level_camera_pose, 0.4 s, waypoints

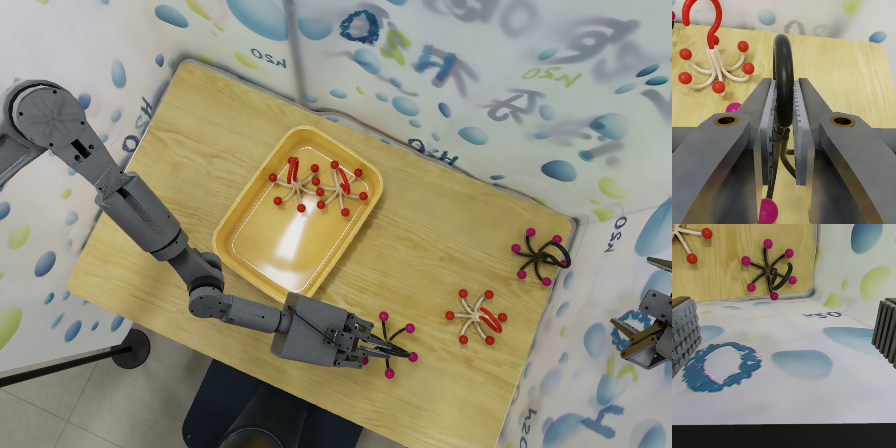R 395 575 2, 10 95 29, 41 -30 86, 81. L 79 783 -94, 80 55 -26, -29 -3 -96, 8. Camera 969, 0 99 16, 100 0 0
R599644251510595529541470586081 L520696227580555474471497404008

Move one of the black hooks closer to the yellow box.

L521700228578556473471494404000
